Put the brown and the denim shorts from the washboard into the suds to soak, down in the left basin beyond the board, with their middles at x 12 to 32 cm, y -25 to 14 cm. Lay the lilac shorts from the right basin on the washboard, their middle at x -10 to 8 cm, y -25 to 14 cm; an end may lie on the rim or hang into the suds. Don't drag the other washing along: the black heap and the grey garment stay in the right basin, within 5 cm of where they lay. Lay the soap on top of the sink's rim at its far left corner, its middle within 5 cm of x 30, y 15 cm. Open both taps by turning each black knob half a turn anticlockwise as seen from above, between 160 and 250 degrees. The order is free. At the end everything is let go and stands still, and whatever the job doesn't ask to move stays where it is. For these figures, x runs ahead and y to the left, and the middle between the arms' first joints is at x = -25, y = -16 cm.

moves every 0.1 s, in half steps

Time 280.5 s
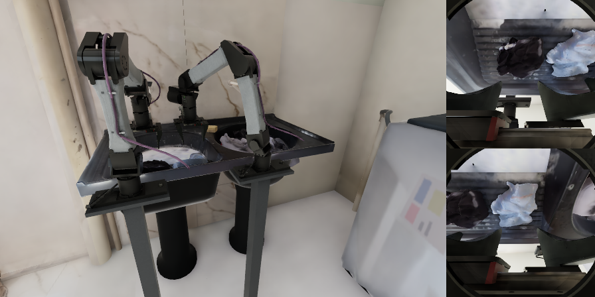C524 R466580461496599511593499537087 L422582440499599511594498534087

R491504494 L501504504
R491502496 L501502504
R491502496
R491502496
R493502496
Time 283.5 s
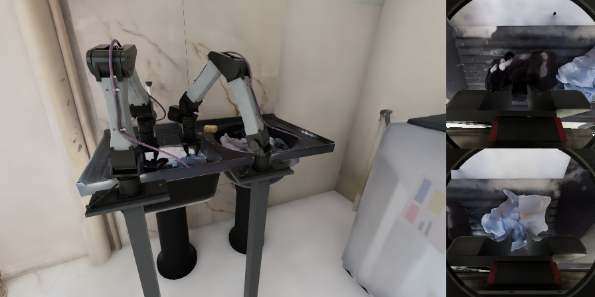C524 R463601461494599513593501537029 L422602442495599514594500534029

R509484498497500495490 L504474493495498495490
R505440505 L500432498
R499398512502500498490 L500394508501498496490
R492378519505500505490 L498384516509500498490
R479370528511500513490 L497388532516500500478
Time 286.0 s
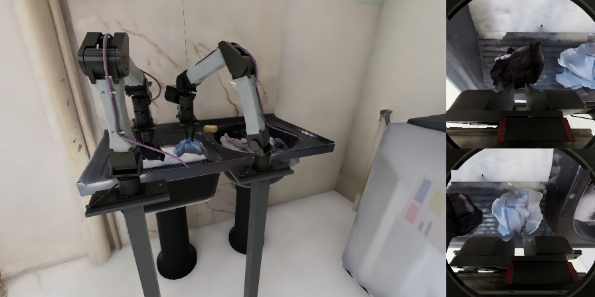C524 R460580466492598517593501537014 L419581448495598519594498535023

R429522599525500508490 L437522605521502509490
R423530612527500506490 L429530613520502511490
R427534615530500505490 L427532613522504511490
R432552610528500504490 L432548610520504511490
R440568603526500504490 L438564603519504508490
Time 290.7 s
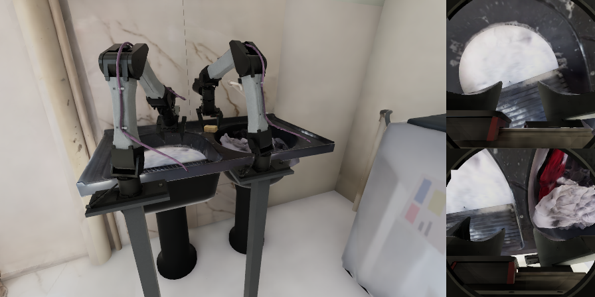C524 R487575491498598522597497522069 L441587488505579562600498495087

R619462492488500506500 L608450611527530498500
R618466494490498506500 L601454617525526497500
R617472498490496506500 L599452623525524497500
R616486506490494506500 L595450626525522497500
R612498513492492506500 L592448627525522497500
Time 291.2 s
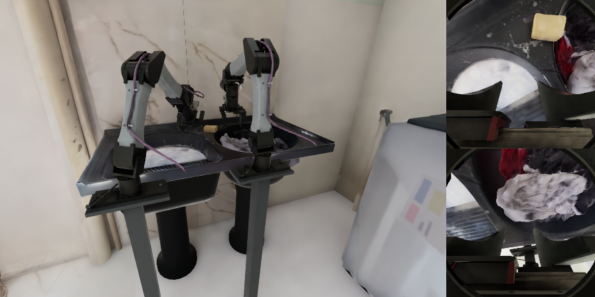C524 R515573493501599514599497516069 L461585510515570569598498480087

R589506514494490507500 L590448627524522495500
R569512513494488507500 L591450623522522495500
R531508509496488507500 L579456604519520496500
R505506503496490507500 L571460586517518496500
R492498500498492508500 L545464553513514499500
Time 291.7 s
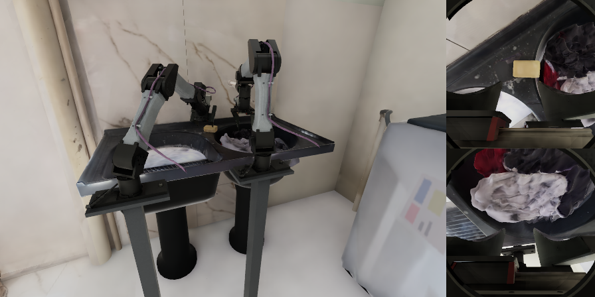C524 R528575495500599511598498518069 L476582531523563574596498472087

R489496502500496508500 L524466530509510498500
R489496502501498506500 L511466515508508500500
R489496502501498506500 L509466514509508498500
R491496502 L509468514508508500500
R494496501 L509468514507508497500
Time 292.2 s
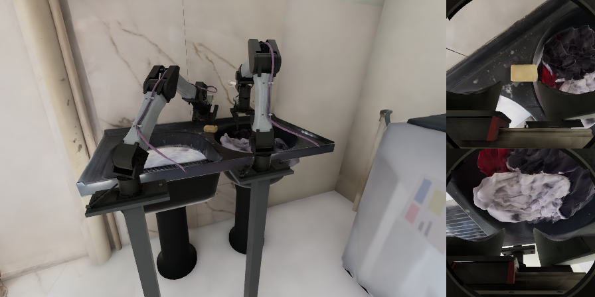C524 R527575495498599510598500520069 L478580533525562575595498470087

R498496502 L506472512506506499500
R500496502 L503484507
R500496502 L498496502
R502496502 L498496502
R502496502 L498498502
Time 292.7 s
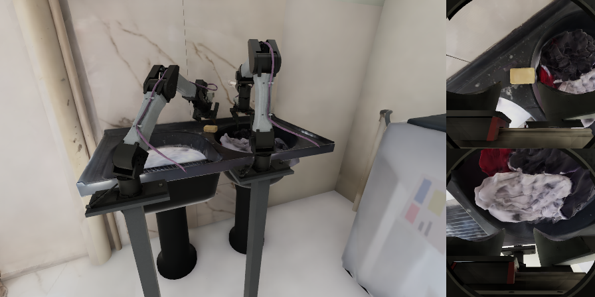C524 R526575495497599510598501520069 L479578534527560575594499467087

R502496502
R502496502
R502496502
R502496502
R500496502
R500496502
hold
R500498502
R500496502
hold
R500498502
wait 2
R500520502 L505510505500498500500
R501542504 L510520510500496500500
R500574498 L513538515
R504602482490500500500 L517552514498494500500
R504612472484500498500 L520552513498494500500
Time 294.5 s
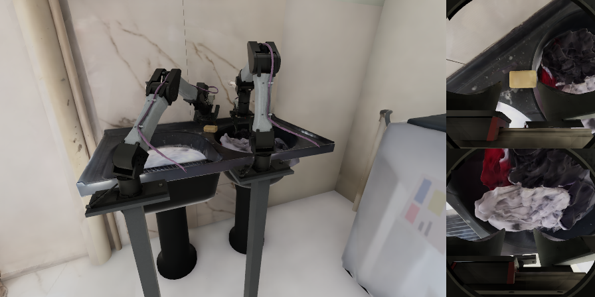C524 R526583499496598518598501520069 L480583536526561575595499468087

R505608468482500498500 L519544508
R507602469484500498500 L514534509
R507598471486500499500 L510532508
R507590467486500499500 L508532508
R506582464486500499500 L509534504
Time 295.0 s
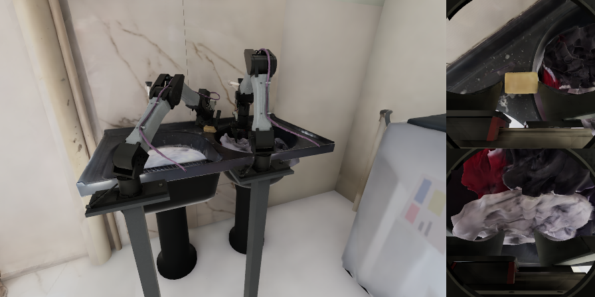C524 R526597500496599516598501520069 L481590538525561575595499469087

R506560466486500499500 L508524502
R506542466486500499500 L508512502
R505532468488500497500 L506512499
R505530470488500497500 L506514499
R505530470488500497500 L506512499
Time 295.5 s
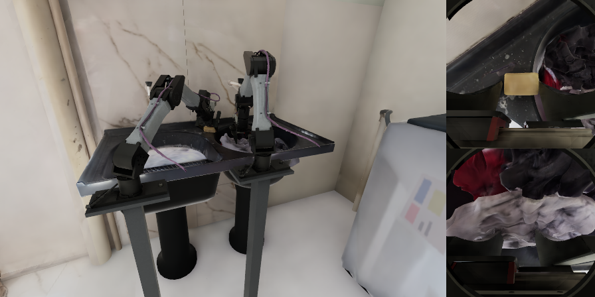C524 R526601499496599515598501520069 L481591538525560576595499469087

R505528470488500499500 L507512497
R504524472490500500500 L507512497
R503520478492500500500 L505514495
R504516480492500498500 L505512495
R504512480492500498500 L503512495
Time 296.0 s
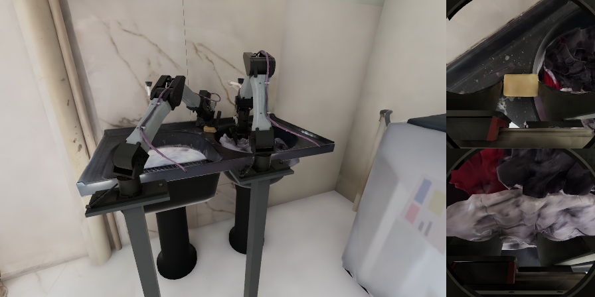C524 R526603498496599514598501520069 L482591539524559577595499470087

R504510482494500499500 L503512495
R502510482494500499500 L503512495
R502510484494500499500 L501512494
R502508484494500501500 L501512496
R502508484494500501500 L501512496
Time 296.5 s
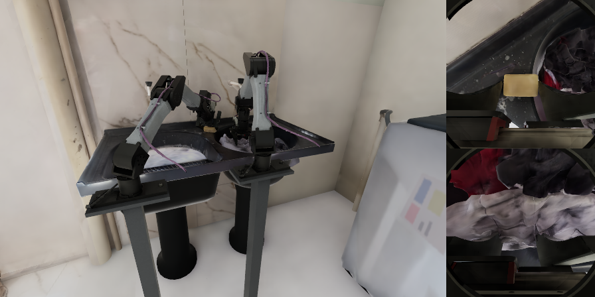C524 R526603498496599514598501520069 L482591539524559577596500470087

R502508484494500499500 L501510496
R503508486494500499500 L501510496
R503508486 L501510496
R503506488 L501510496
R503506488 L501510496
R503506488 L501510496
R502506490 L501510496
R503506488 L501510496
R503506488 L501510496
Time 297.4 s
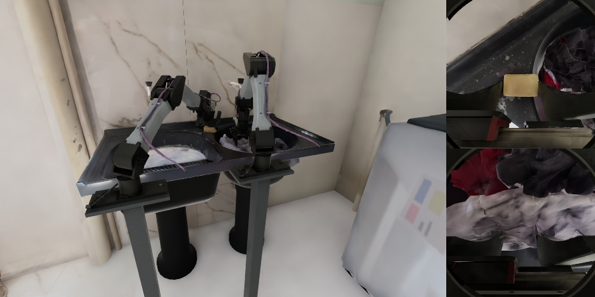C524 R526603497496599514598501521069 L482591539524559577596500470087

R503506488496500499460 L501510496498500500460
R503506488496502499460 L501510496498500500460
R499506487494502501460 L501510494498502500460
R494504490496500501460 L501510494498502500460
R493502494497500503460 L501510494498502500460
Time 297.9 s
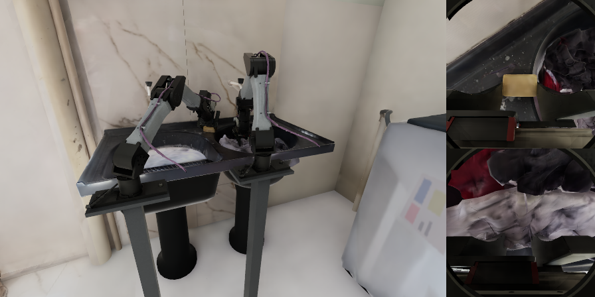C524 R528604497498599513598500520048 L482591539524559577596499471071

R493502494497500503460 L501510494
R492478490 L499502494
R493452484 L497494493
R493406478 L494482492498500502490
R493366484 L492470492
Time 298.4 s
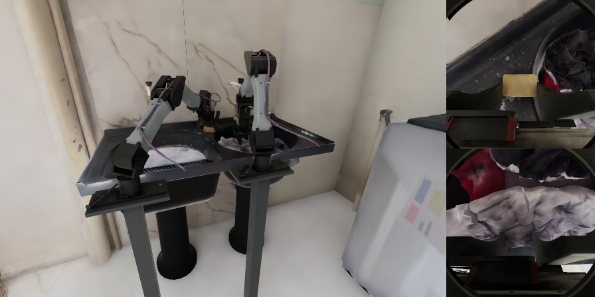C524 R528598492498600506598501520048 L482591539524559577596499471071

R492338488510502502490 L483458492498494500490
R491332502516500504490 L477444493498488500490
R491324514524500503490 L471438493500480500490
R489318522532498505490 L464432498504474501490
R486316524536496506490 L458430503508472502490
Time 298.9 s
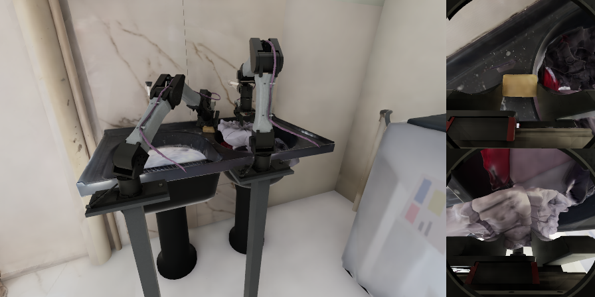C524 R528571483498600499598502521048 L481591537521563575597497476071

R487314522538494506490 L454426504508470502490
R490316516539492507490 L452426504510470502490
R490316510541490507490 L452424505512470503490
R490332508539488507490 L454422506512472503490
R490348506538486506490 L456422506511476505490
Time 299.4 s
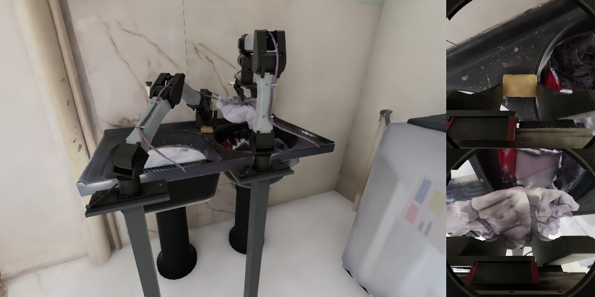C524 R527541482496600508597502524048 L477591535512564576599497487071

R494394507532490505490 L461420508513480505490
R496432509528492504490 L465422511514484503490
R496456507522494503490 L469422509514488503490
R497458505520494502490 L471422510514490503490
R497458505520494502490 L471422510514490503490
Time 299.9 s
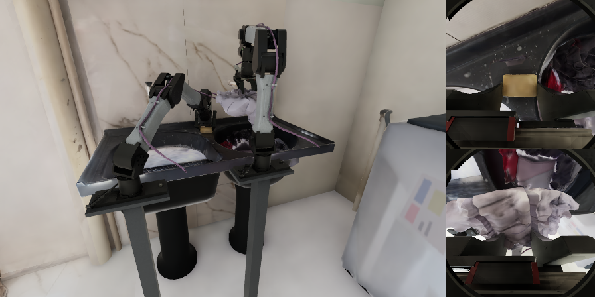C524 R527535482495599512597502526048 L476591535509565576600497491071

R496458507520496502490 L471420510514490503490
R497464503518496502490 L477422513514492503490
R498474500514498501490 L486424515514494501490
R498484500508498502490 L494428517515496499490
R500494502 L496440516513498497490
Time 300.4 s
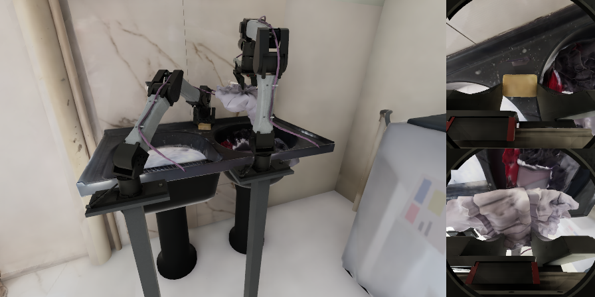C524 R526530482493598520596501528047 L474585535504563578600500495071

L499462512509500498490
L500482510
L500494508
L500496508
L503496507
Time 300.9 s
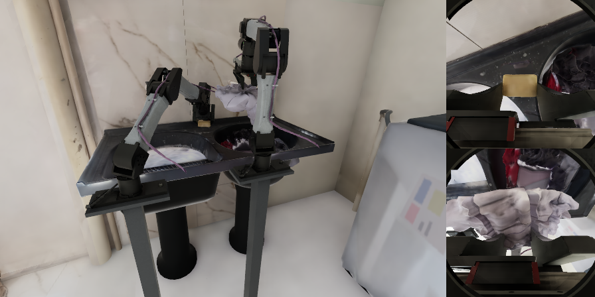C524 R526530482493598520596501529047 L473581536504561579600499495071

L503498507
L503502503
L503504503
L502508500
L502508500
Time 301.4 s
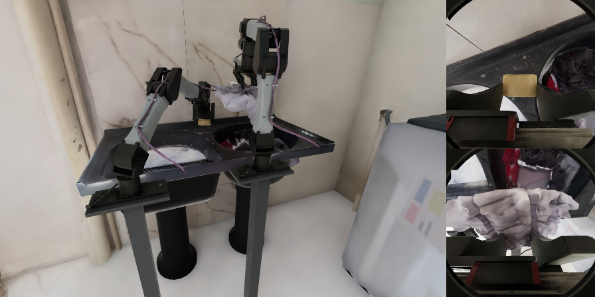C524 R526530482493598520596501529047 L473580536505560580600499495071

L502510498
L500512498
L500512498
L502512498
L502512498
L500510498
L500510498
R480502489 L493512470
R459502481 L483512441
R430502464500498500490 L464516396493496503490
R414502452 L454488375
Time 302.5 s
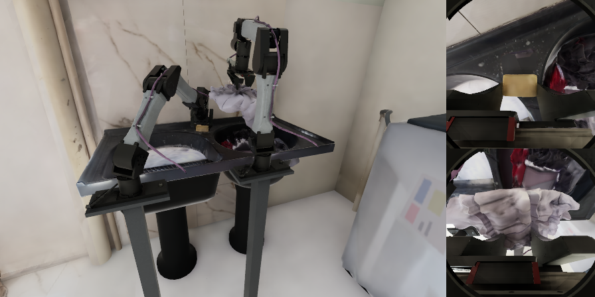C524 R518530480491598519594502534047 L470587526504563578600500495071

R408502442500506498490 L444462375504492499490
R411502441502510498490 L434456376507490497490
R413504439503512497490 L415470385504486499490
R415504442503512497490 L396488386500484500490
R414504444503514497490 L384496398500482500490
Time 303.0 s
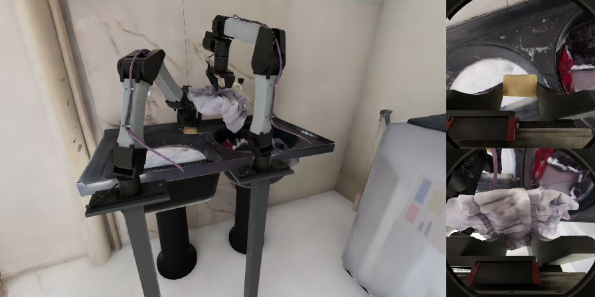C524 R498530469489598519592503540047 L458582506502560580600499498071

R413504450503514497490 L380496403500482500490
R410506455503514497490 L380494415500484500490
R409506457503514497490 L380496422500486502490
R411518457503512497490 L378500433498488502490
R413528460505512497490 L378502442498490502490
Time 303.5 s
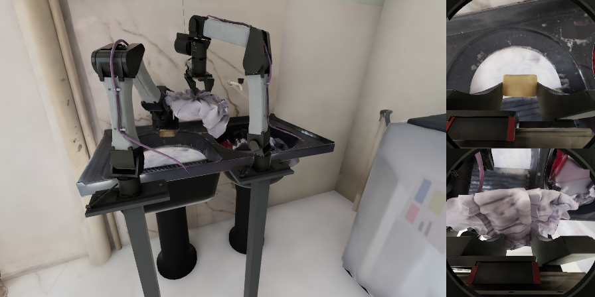C524 R475534456491598517591501541047 L427580490488560579599500515071

R420540465504512499490 L376504460498488500490
R425548471504512499490 L378504470498488500490
R438558476502512498490 L382504488498488500490
R448572476501510496490 L385504503498490500490
R460586477500510492490 L387502528500490500490
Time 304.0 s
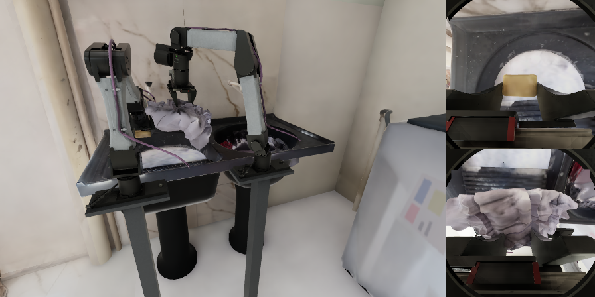C524 R459544450488598517592504540047 L398580488477560577596500529071

R466594476498508489490 L386502542500488500490
R470596477498508489490 L387502546498486500490
R472596477498506489490 L387502548498486498490
R475596476498506489490 L389506547498486498490
R475596476496506491490 L394510544498486498490
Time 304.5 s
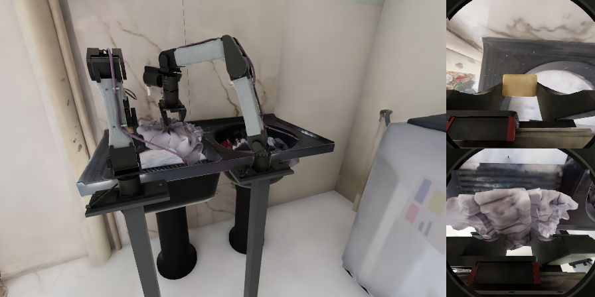C524 R449562446491598515592503539046 L372580499467559574591500541071

R475598474496506491490 L421522533497490497490
R476598472496506491490 L445532525497494497490
R476596470494504490490 L470542516
R478594468494504490490 L479548512497500497490
R483580474496504491519 L486548509498500498517
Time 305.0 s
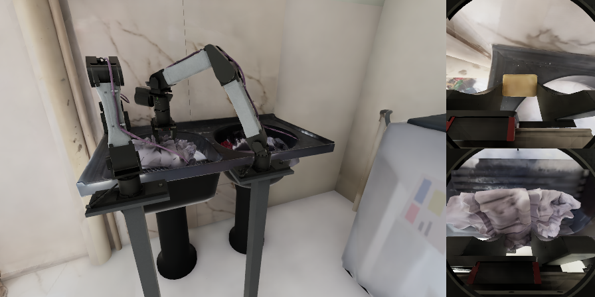C524 R440579442491599512592503538047 L361587503464560571589500546071

R495568476496504491519 L488544510500500500517
R508548483496504491516 L494528507500500500515
R515532487498504489500 L500522500
R515522487498504491500 L503520497
R515520489500504492500 L503516497
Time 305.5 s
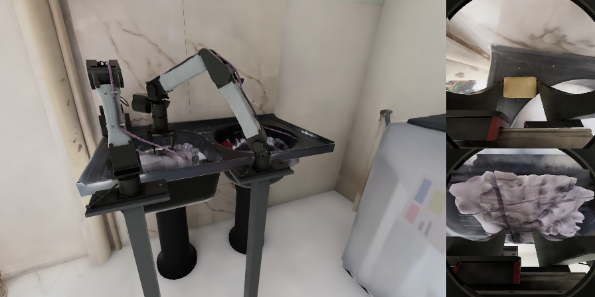C524 R438584441492599511593503538064 L359589505463559572589500546087

R514520491500504492500 L503518497
R516520491500502492500 L503516497
R516520493500502492500 L503512497
R513514495501502494500 L500506498
R509508498 L500502498
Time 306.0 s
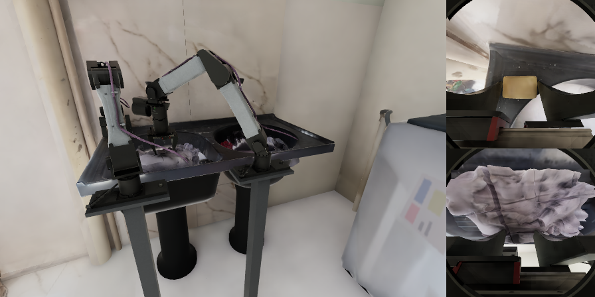C524 R440586439495599510593501537064 L360591504463560571589500546087

R504502501
R503500503
R501500504
R501500504
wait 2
R502470502 L504484493
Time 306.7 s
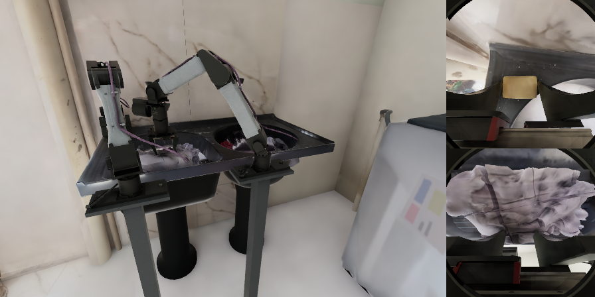C524 R440587439496599511593500536064 L360591504464560571589500546087

R503442505504502501500 L507464487502500500500
R500396510507504506500 L513430478506502501500
R486358515511506515500 L519400471509504504500
R488336536521512523510 L525372471517512508500
R498330555528520529510 L529364470519520508500
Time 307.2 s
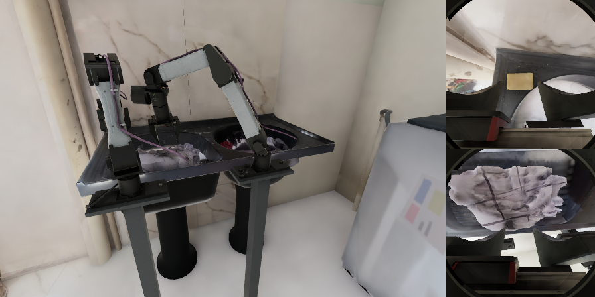C524 R444571441502599516594493533071 L361578502465557575590499543087

R520354576535526528505 L536386469517530508488
R532378593539532525500 L539408472515536505488
R546396605543536520500 L543426475513540505492
R554406606544536516500 L546432478514542503500
R561412604544536512500 L548432478516542504500
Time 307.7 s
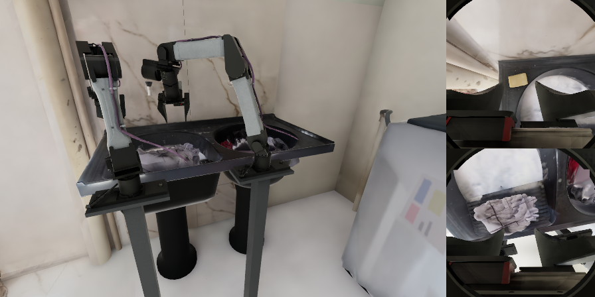C524 R452552458497592539599497515074 L365561499479547586597499524074

R567416603545536508500 L550428480516542504500
R569420602546536506500 L552428479516544502500
R571420602546536504500 L551426481518544502500
R574418601547536500500 L549418482520544501500
R576416601545536500500 L549408484522544501500
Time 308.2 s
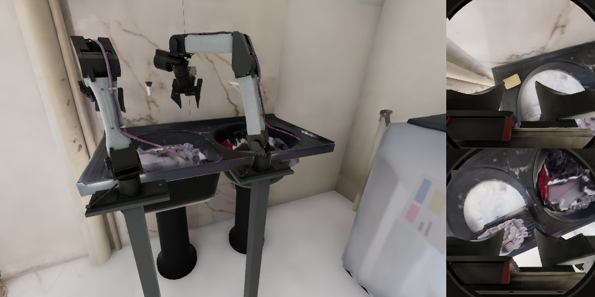C524 R463543474508580559600495494074 L370553496499541591600496503074

R574410601547534500500 L548398488524544503500
R571402602549534501500 L546388488526544504500
R572396600549534499500 L548386486526546504500
R572394600549534499500 L546388486528546502500
R574400601548534495500 L550392487528546502500
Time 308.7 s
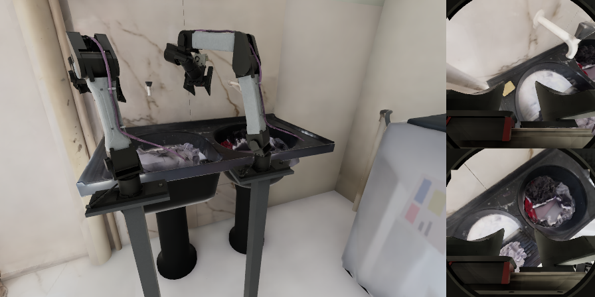C524 R477530495527560575595494470074 L376539495525529592597494475074

R572410598547534490500 L553400485525544499500
R571418602544534485500 L556408488523544497500
R574422601541534481500 L556414490521544497500
R583424605540534476500 L560426497520544494500
R589426604539534474500 L563440504518544492500
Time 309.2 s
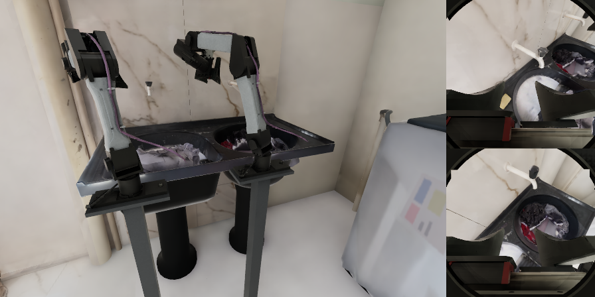C524 R489518516548535580586501448074 L383522494548516586588498452074

R600436603531534470500 L576456519513544489500
R609452598522532466500 L589462532511544488500
R617480592509530461500 L603472544508540490500
R621500581496528456500 L603480544505536487500
R615504565487522458500 L586494538499524487500
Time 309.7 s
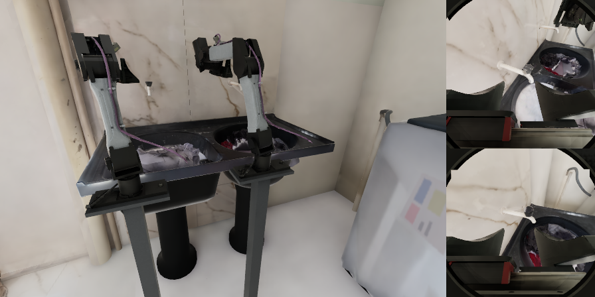C524 R507511541567509573572514432074 L398517503567506574574504433074

R602510556480516461500 L571504532493516486500
R580524547475510468500 L558512532492510490500
R564536545475504476500 L552518532492506492500
R548534544481498483500 L544520532494502492500
R539526544490494492500 L536518531495498495500
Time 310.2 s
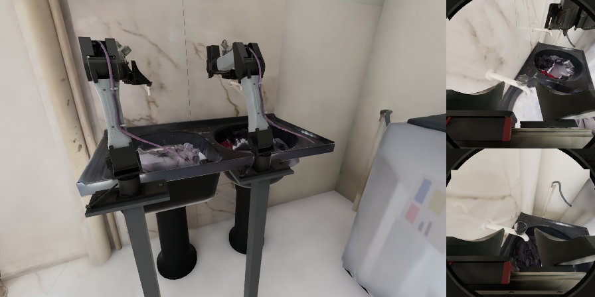C524 R522515549575505566566501425074 L407519509573505569569502427074

R524514532491492494500 L526514520491496494500
R512508521495492497500 L518516512489496493500
R503502515497492497500 L510514508491496494500
R501500513498492498500 L509512506491498494500
R501500513498494500500 L511512505493498494500
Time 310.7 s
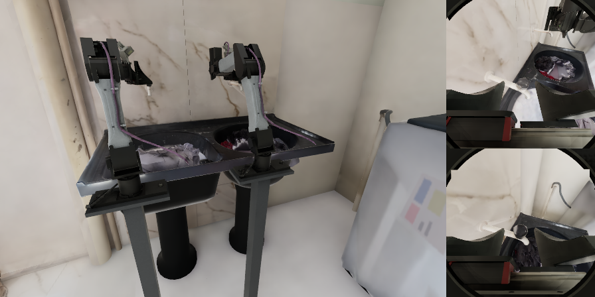C524 R524517552574505567567497426074 L409519511572505569569500428074

R504498511496494499500 L510510502495500497500
R504498509 L508510502
R502492509 L504508499
R499492504 L502508498
R500492502 L502508498
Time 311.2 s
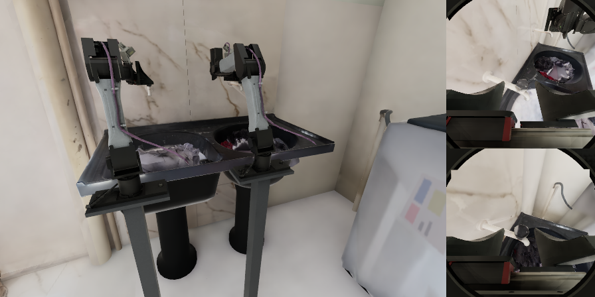C524 R525518553573506569569495428074 L410520511572505569569499428074

R500490502 L500506498
R500490500
R500492500
hold
hold
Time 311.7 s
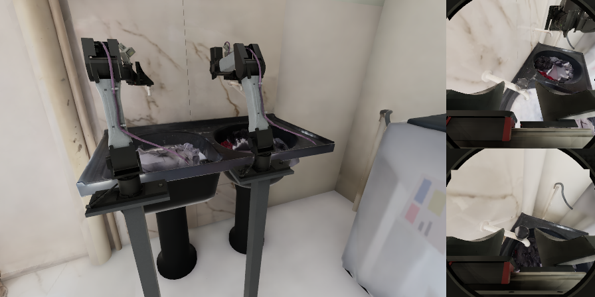C524 R525517553572506569569496428074 L410521511572505569570498428074

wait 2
R505508497502500500492 L504506499500500500492
R507514495502500500492 L508514500500500500492
R508520494500500500495 L508512500500500500495
R508528490 L508504500
R506518491497500497460 L504496501504498501460
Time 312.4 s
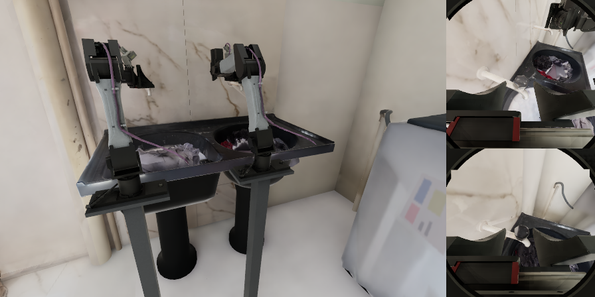C524 R525519553573505568569497427066 L411524511572506569569495428067

R506510491498500498460 L502492500504498501460
R504506491498500500472 L507494495500502500471
R497506497500494500486 L502496502498496500489
R497506497500494502486 L502496502500496500490
R497506497500494502486 L502496502498496500490
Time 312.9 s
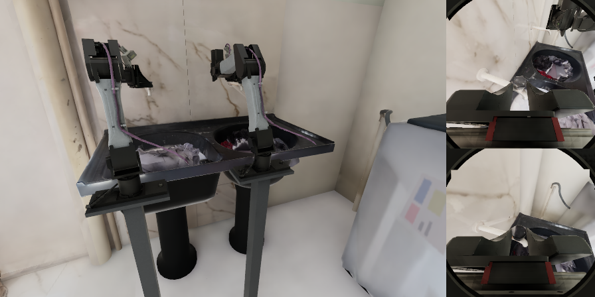C524 R526519552574505567567496426034 L412524511573505568568498427032

R496506499500484502490 L500496502498486500490
R496506499500476500490 L499496504500474500490
R494506501500466500490 L499496504500464500490
R494506501498462500490 L497496505498458500490
R494506501498456502490 L497496505498454498490
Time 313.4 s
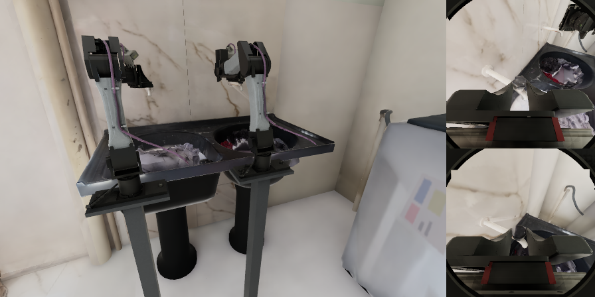C524 R526519553559505580580496441034 L411524511560506580580499440031

R492506500498452500490 L497496505498450498490
R492506500498448500490 L497496505498444498490
R492506500498446500490 L495496505500440498490
R492508500498442500490 L492496506500438498490
R490508500498440500490 L493496505500436498490
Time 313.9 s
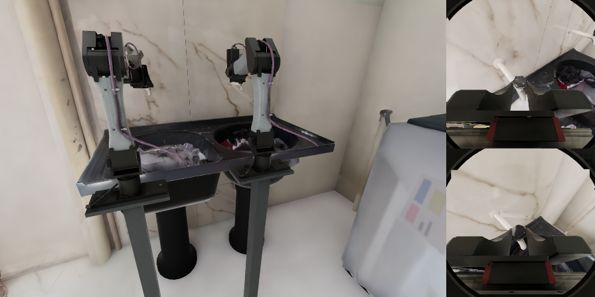C524 R525519553527505596596497473034 L410524511526507596596499474031

R490508500498436500490 L493496505500434498490
R490508500498434500490 L493496505502432498490
R490508498498432500490 L493496505502432498490
R490508498498432502490 L493496505502430498490
R490508498498432502490 L493496503504432499490
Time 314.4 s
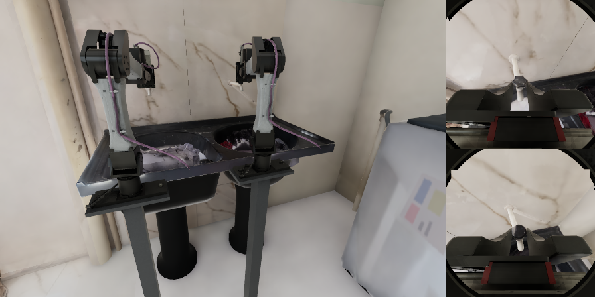C524 R524519552483505598598497517034 L408524511481508598598502519030

R491508496498432502490 L493496503504432499490
R491508496496432501490 L493496503504434499490
R491506496495432503490 L493492503504434499493
R491506494495434503490 L495492503504436499493
R491506494495436503490 L495492503504440499493
